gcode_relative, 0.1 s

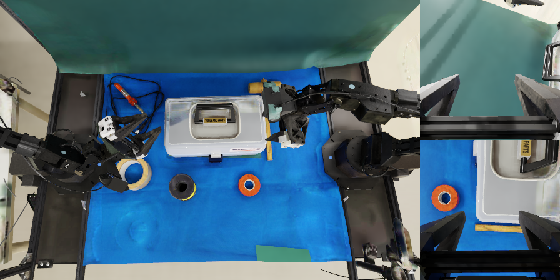R 54 -138 234, -4 48 -87, 100 6 -1, 62. L 48 163 285, 42 -88 21, -18 -31 -93, 61. Camera -164 13 890, 27 0 -96, -1 -100 -1

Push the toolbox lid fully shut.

M2
